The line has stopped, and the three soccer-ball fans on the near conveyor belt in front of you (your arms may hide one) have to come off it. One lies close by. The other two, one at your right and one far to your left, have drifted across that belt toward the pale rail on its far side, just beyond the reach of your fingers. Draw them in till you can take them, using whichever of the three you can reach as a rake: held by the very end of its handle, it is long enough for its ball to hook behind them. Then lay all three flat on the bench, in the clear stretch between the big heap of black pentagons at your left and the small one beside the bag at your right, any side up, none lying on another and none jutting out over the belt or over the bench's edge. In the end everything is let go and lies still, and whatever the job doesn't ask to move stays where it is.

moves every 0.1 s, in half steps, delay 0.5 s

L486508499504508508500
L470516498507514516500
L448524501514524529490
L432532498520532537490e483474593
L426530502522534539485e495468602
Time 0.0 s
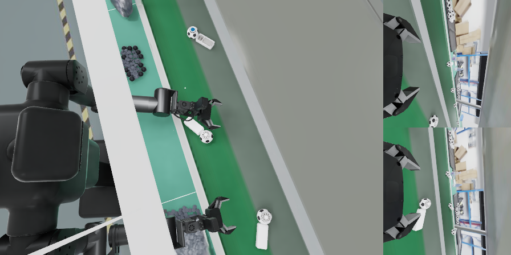C575 R549754221594528521521504402107e413718201 L542757328595530490489500401107e405719337

L426532502522536539490
L428530500520536539487
L432528502522536537491
L432528502522536537488
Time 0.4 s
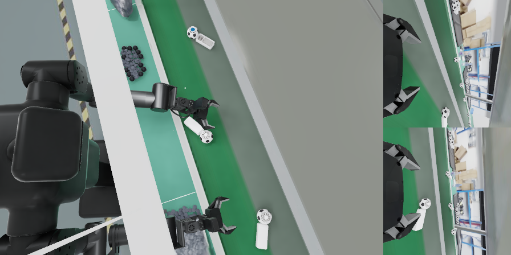C575 R549754221594528521521504402107e413718201 L532762327584549479473504404099e403717345

L432530500520536539492
L450520503516528531491
L468512504515520521495
L486506503507510510500
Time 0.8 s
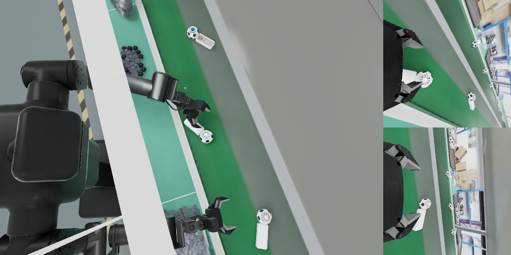C575 R549754221594528521521504402107e413718201 L516770327559575469448505414084e405710361

hold
L502500504
hold
hold
